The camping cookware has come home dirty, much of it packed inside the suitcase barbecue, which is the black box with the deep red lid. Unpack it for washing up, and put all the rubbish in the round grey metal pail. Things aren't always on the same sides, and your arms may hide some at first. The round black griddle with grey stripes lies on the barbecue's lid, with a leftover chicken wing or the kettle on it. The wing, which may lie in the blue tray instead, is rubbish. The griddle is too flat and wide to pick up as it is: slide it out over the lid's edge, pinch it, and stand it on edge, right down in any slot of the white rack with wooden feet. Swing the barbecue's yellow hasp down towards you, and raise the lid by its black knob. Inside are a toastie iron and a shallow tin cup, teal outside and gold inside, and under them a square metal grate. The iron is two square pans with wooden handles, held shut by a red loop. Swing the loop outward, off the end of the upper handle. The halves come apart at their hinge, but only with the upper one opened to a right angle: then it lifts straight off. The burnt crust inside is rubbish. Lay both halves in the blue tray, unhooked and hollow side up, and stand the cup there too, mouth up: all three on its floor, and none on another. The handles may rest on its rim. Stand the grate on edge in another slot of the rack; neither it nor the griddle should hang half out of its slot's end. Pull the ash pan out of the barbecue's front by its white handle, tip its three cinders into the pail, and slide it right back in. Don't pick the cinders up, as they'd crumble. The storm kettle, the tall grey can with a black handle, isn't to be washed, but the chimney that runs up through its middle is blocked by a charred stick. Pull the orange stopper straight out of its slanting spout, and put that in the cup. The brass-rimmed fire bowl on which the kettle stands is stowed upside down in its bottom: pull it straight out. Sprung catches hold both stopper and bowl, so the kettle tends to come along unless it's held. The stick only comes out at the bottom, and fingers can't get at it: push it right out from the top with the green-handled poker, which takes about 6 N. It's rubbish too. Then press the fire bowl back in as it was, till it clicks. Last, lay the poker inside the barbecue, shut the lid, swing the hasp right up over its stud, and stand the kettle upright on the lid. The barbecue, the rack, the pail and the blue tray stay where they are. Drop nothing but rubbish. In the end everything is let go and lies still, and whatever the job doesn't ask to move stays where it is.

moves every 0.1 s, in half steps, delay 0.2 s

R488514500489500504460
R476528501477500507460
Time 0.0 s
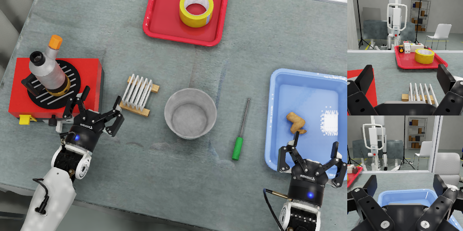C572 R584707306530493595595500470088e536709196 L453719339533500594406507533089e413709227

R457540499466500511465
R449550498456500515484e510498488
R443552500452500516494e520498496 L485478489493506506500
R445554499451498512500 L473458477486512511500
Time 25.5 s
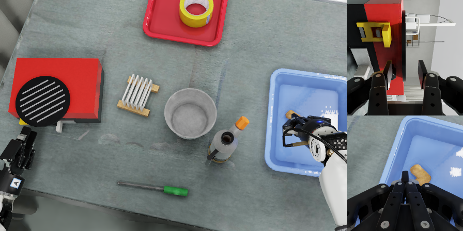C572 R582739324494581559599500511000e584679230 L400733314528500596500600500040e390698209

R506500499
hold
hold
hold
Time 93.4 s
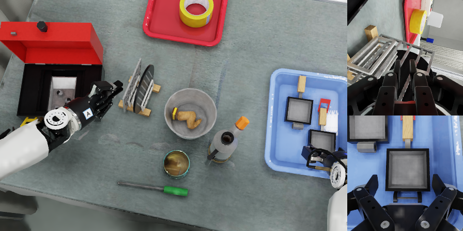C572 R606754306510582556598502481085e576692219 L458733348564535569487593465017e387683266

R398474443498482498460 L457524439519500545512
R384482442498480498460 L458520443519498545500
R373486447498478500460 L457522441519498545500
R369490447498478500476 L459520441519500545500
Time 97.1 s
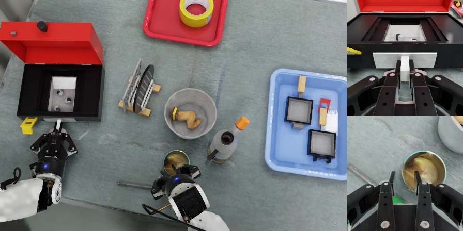C572 R495753291476583550590500544032e540708209 L413755326501525597400501501013e381688251

R497510507 L498500449e486504462
R502506502500500500468 L498502443e485506456
R502504502500500500468 L496504440
R502502502500500500480 L498502439
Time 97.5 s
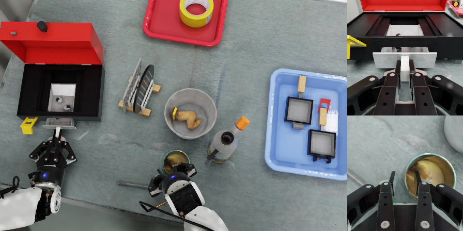C572 R493757292475583550590500544020e540708211 L413755317501524597400501501013e379689245

R502500502500500498495 L498500441
R502500500500500498495e515496513 L498500441
R502500500500500500495e517496513 L496500442e491504449
R504474501 L496502442e492504442
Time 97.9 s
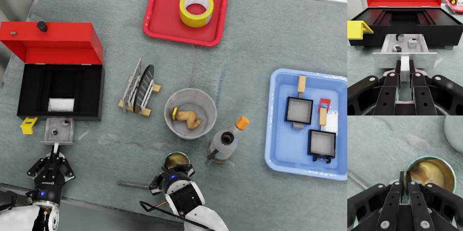C572 R493757292476583550590500544006e540708212 L413755307501525597400501501013e377689239

R502448498 L497504435
R530446467 L500502439
R558458437500504500495 L501500445
R583482409 L498468462500502500490e479480459
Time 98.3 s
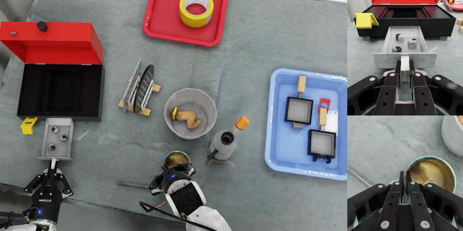C572 R495749291475582551590500544006e546707209 L412755294501525597400501501013e374688229

R586488403 L499436476500506500490e460460465
R605494427498504498495 L499406478500514502490
R617496455 L511392475498522502490
R629496492500504500495 L549400478496536503490
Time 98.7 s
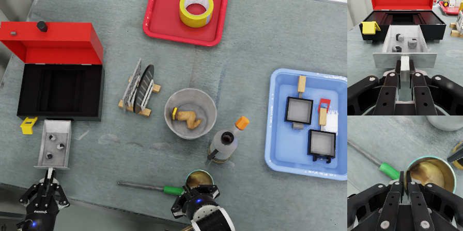C572 R510745276476583551591500542006e558703197 L413746288504525597400501504013e370684225

R633498511498504498495 L581414479493550506490e462434532
R632498528498506498495 L600438508495554505490e480456543
R627496541e553460511 L600460530495552505490
R615496564500504498495e536476537 L607474554496552503490
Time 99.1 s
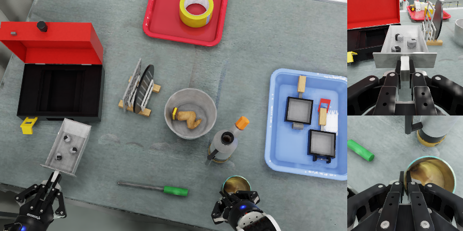C572 R535745275477583550591501541006e574694191 L426729284531530590406499533013e361670230

R605496583500506498495 L609478565498554502490
R597492596502506500495 L602490581501554504490
R594490599502506500495 L596500588501552504490
R592488599 L588506598501550504490
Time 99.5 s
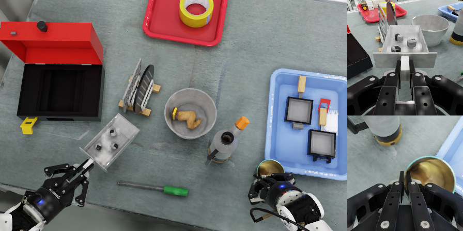C572 R557745287478584550592501539006e581689198 L447727292562536569426500567013e362669243

R586488601 L586508601500550502490
R555506570502504500495 L572506589500542502490
R527522541 L560502571500532502490
R505522513 L532500538500516500490e535516530
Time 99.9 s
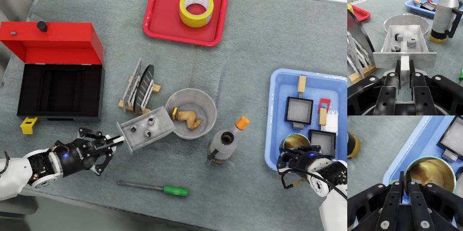C572 R576745305480584551593500537006e583687214 L464731309582541541455500589013e371673258

R502504508 L513494516e513510505
R499496506
R499498504
R499498504
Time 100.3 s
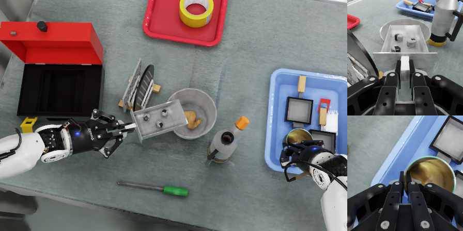C572 R578748308480584551593500536006e582687218 L470731315585541532465500594013e378676264

R499498504
R500496502
hold
hold
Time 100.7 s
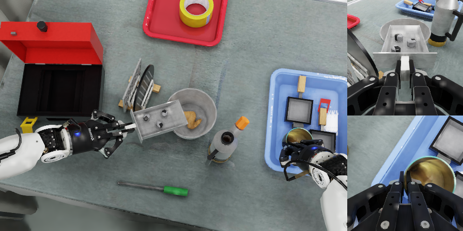C572 R577748308480583551593500536006e582686218 L470731315585541532465500594013e378676264

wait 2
L504488501496500511490
L507478503494500520490
L510462510493500526490
L509458513490500531490
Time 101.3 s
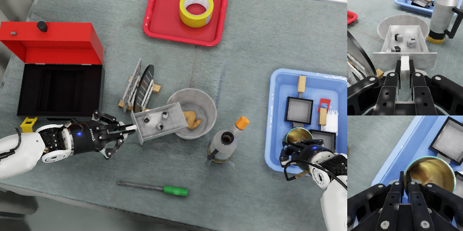C572 R578747308480583552593500536006e582686218 L471730315582549530465501594013e378674266

L513452514490502531490
L515452513492500532490
L523456514492500532490
L529458512490502531490
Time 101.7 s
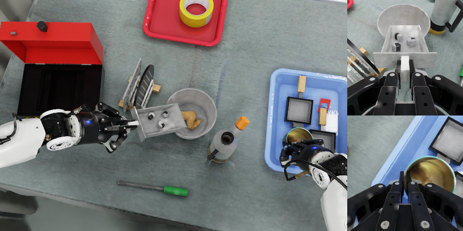C572 R578747308480583552593500536006e582686218 L472724316569567525465501594013e380669271

L531460514490502531490
L530462514490502533490
L534466515490500533490
Re509492502 L536468517490500531490
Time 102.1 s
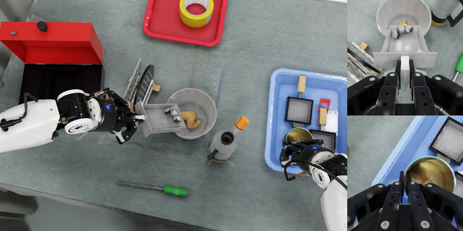C572 R578747308480583552593500536006e582686218 L476717317551584518465501594013e389665281

Re509490502 L540470516490502531490
R503498504 L539472519490500533490
R499498504 L538474515492500530490
L533478514493500526490
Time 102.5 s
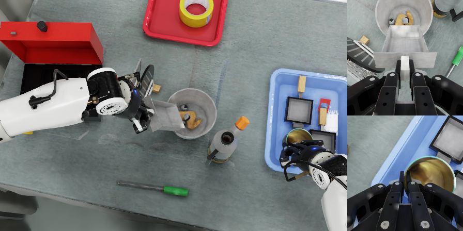C572 R578748308480584551593500536006e583685218 L482712320529595510465501594013e404660291

R498514502 L518488509497500513490
R500528500 L507494505
R498536498 L485498497504500491490e465484499
R498536500 L474494493508500480490e432490489
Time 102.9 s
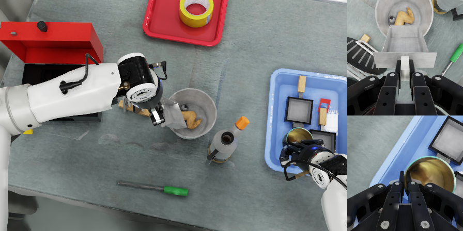C572 R578749308480583552593500536006e583686219 L487709322516598506465500594013e416656295

R498526500 L453496489513496473490
R498514498 L447502480514492469490
R498506500500500500519 L421520453519480472490
R498504500500500500519 L404532432523470473490
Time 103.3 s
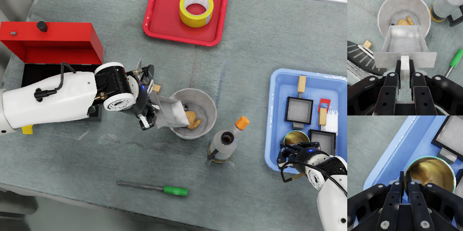C572 R578755308480583552593500536006e581687220 L483708319533593514465499594013e403656291

R498502500500500500515 L395544416522468477490
L394548412522466479490
R503482487e521484485 L392552414520464479490
R509462476e532476469 L389556417518464480490
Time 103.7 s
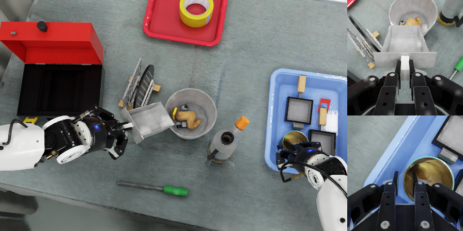C572 R578755308480583552593500536023e581687220 L467712308546579540445490583013e378661274

R503450456502506498500 L383560426520464479490
R481448447504514499500 L378564431518466480490
R444456434506524501540 L375566436517464482490
R420462431511532502540 L375566438519464482490e475504409
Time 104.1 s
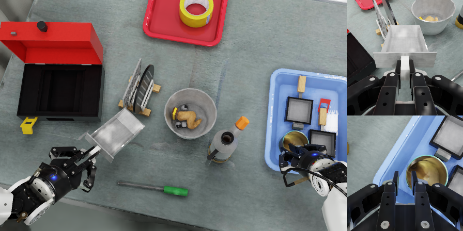C572 R577746304482582554595499532023e585685213 L446719295547559566424489564013e363662253

R399464435511532504540 L374568454521464481490e487518415
R393462448511532504534 L370574463518462480490
R387456466513532503522 L380576484521464481490
R385454475511532506510 L391578498521468481490
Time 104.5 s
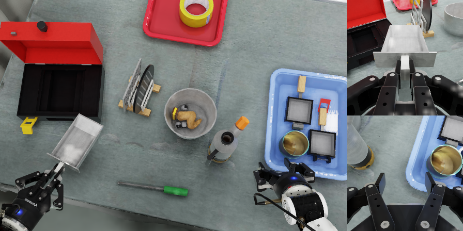C572 R559735291499576565600497506077e580690198 L419732287534536587408495538013e359664235

R385450497514532507500 L436580505512480489490
R389448515513532505500e374570542 L475582505502492500490
R405454526511524506500e372558541 L500572510
R422464526510520508500 L503566514e541558481
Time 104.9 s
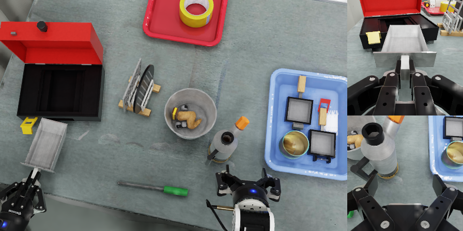C572 R542727289514571569599497483087e566700198 L405746288523525594403500524013e362673228

R460482514505510503500 L504538509e527536482
R481494506e472506504 L498514498
Re489502494 L499504496
R498504498 L498502500
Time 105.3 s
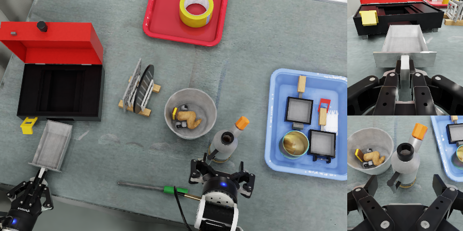C572 R530721293520567571596501472087e549707205 L405756290523525594403500523013e368682225

hold
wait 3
L501500506
L502500512
L502500512
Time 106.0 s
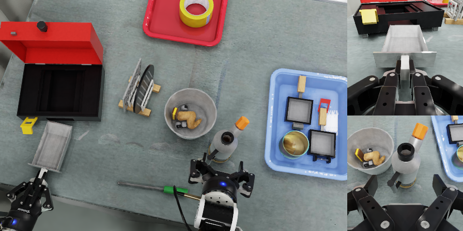C572 R529721293520567571596501472087e547707204 L405756289523525594403500523013e368682225

L502500512
L504500511
L504500511502500498490
L497498507
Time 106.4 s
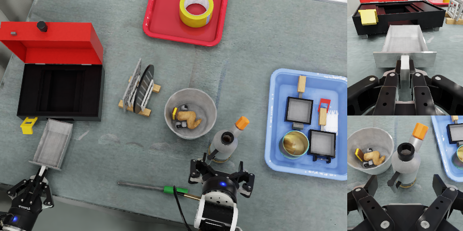C572 R529721293520567571596501472087e547707204 L405756291523525594403500523013e369683226

L491498506e500500490
L485498505e498498488
L494500499498494500490
L506500501498490500490
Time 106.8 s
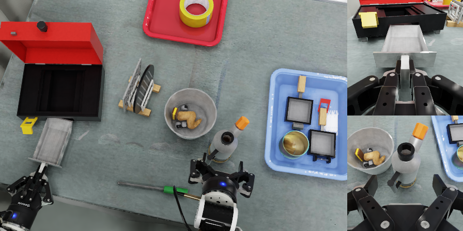C572 R529721293520567571596501472087e547707204 L404756293523524594403501524013e369683226

L509500502500492500490
L509500502500492500490
L511500502500490500490
L509500502500492498490
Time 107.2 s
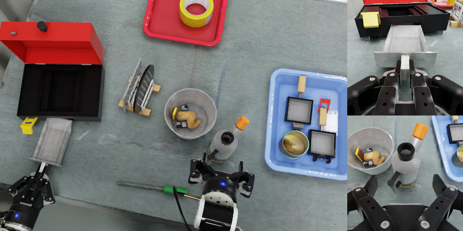C572 R529721293520567571596501472087e547707204 L405756294519525595402500519013e370684225

L509500502500492498490
L511498502500490500490
L511500502500492500490
L509498504500494500490
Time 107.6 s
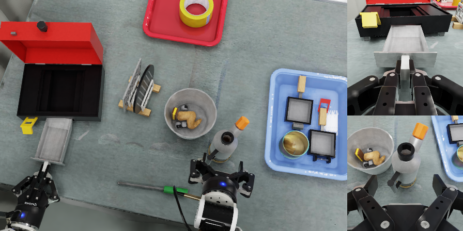C572 R529721293520567571596501472087e547707204 L407755294513525596401500514013e371686224

L509498506500494500490
L512496508500492498490
L509496506500494498490
L510496508500494498490
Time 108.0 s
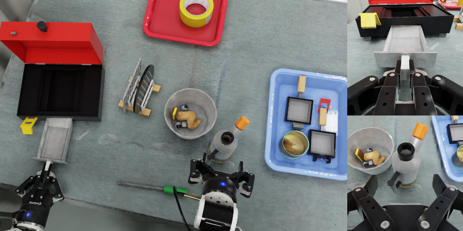C572 R529721293520567571596501472087e547707204 L409755295509525596400500509013e373687223

L510496508500494500490
L512494510502494500490
L509496506
L508496509500496498490
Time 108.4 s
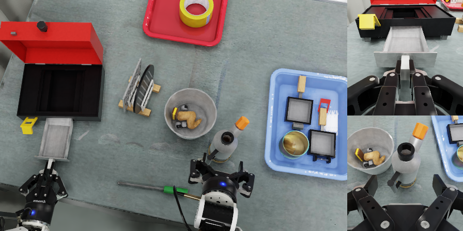C572 R529721293520567571596501472087e547707204 L410755296505525597400500505013e374688223

L507496513
L508496517
L504498511
L504498511502498500490
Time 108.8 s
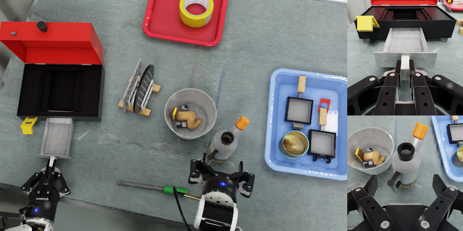C572 R529721293520567571596501472087e547707204 L411754298503525597400501503013e375689224

L505498513500496500490e509508496
L507496515
L504498507
L504500507
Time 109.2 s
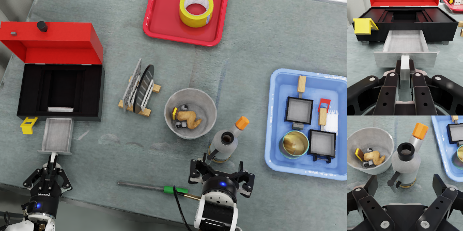C572 R529721293520567571596501472087e547707204 L412754301502525597400500502013e376690224

L502502512
L502502512
L502502512
L503502514
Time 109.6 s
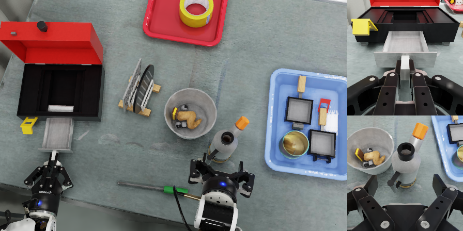C572 R529721293520567571596501472087e547707204 L412754302501525597400500501013e377691225

L504500509
L504502509
L502504512
L502502510
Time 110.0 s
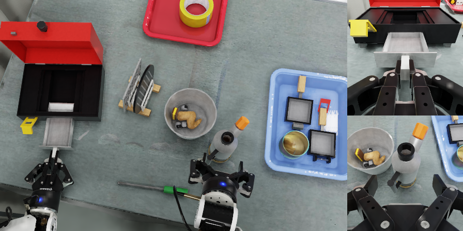C572 R529721293520567571596501472087e547707204 L412754304501525597400500501013e377691226

L502502510
L502502512
L503502514
L503502514
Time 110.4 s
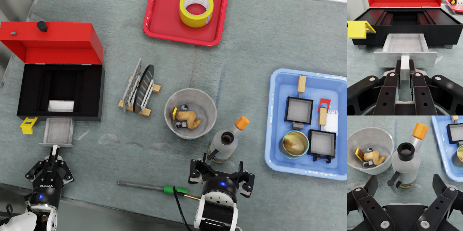C572 R529721293520567571596501472087e547707204 L412755306501525597400500501013e378692227

L503502514
L504502507
L504502507
L504502509
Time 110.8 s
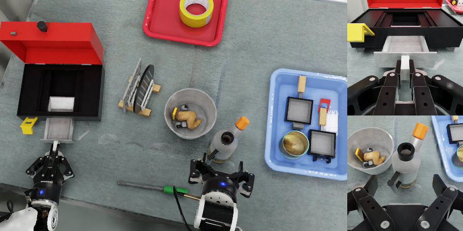C572 R529721293520567571596501472087e547707204 L412755309501525597400500501013e378692229

L503502514
L503502514
L503502514
L504502507
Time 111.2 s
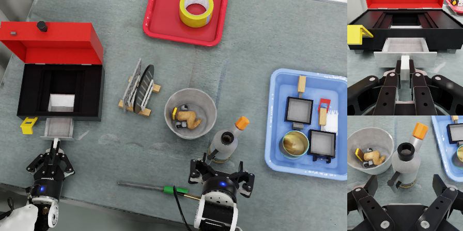C572 R529721293520567571596501472087e547707204 L412755311501525597400500501013e379693230

L504502507
L502504510
L503504514
L503502514
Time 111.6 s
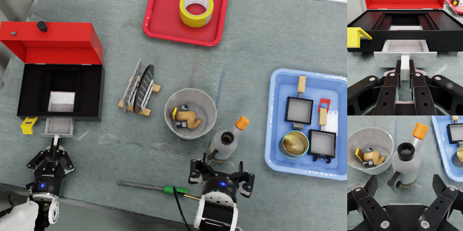C572 R529721293520567571596501472087e547707204 L412755313501525597400500501013e379693231

L503502514
L504502507e508506498
L504502507e508506498
L504504507
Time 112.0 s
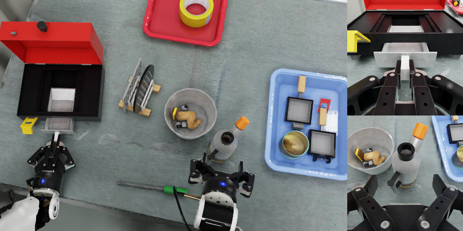C572 R529721293520567571596501472087e547707204 L412755316501525597400500501013e380693233

L502504512
L503502514
L503502514
L502502508
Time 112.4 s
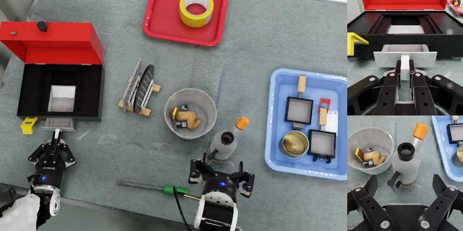C572 R529721293520567571596501472087e547707204 L413755319501525597400500501013e381694233

L502502508
L502502512
L503502514
L503502514
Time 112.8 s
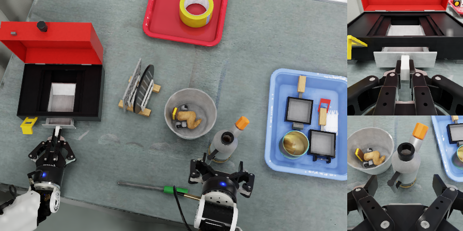C572 R529721293520567571596501472087e547707204 L413755321501525597400500501013e381694234

L503502514
L504502507
L504502507
L504502509
